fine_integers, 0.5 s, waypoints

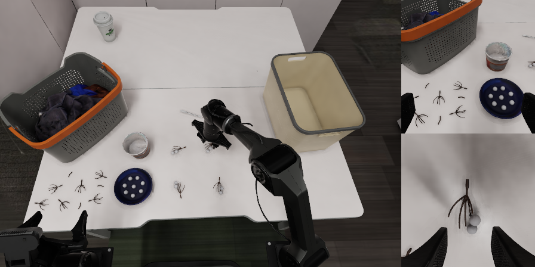R 399 -80 52, 0 -1 -100, -64 -76 1, 39. L 104 305 268, 88 0 -47, -1 -100 -2, 100. Camera -2 -2 866, 48 -5 -88, -3 -100 3
39872,-7953,5200,29433,-10748,13,3922,10410,30514,26829,-26829,340,-16148,9980

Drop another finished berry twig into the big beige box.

39467,-7722,1606,29411,-10714,-96,4049,10414,30508,26838,-26830,340,-16153,9980
